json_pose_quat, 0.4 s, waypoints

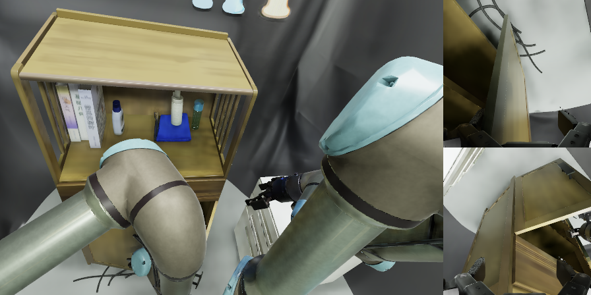R 438 -345 31, 44 38 -82, -65 76 1, 88. L 439 53 -316, 34 54 -77, -85 53 0, 88. Camera -2 2 711, 67 -28 -68, -19 -96 20
{"right": {"position": [0.438, -0.345, 0.031], "rotation": [0.282, -0.327, 0.896, 0.107], "gripper": 0.088}, "left": {"position": [0.439, 0.053, -0.316], "rotation": [0.298, -0.456, 0.822, 0.165], "gripper": 0.088}}

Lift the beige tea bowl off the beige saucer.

{"right": {"gripper": 0.087}, "left": {"position": [0.415, 0.059, -0.310], "rotation": [0.291, -0.480, 0.809, 0.174]}}
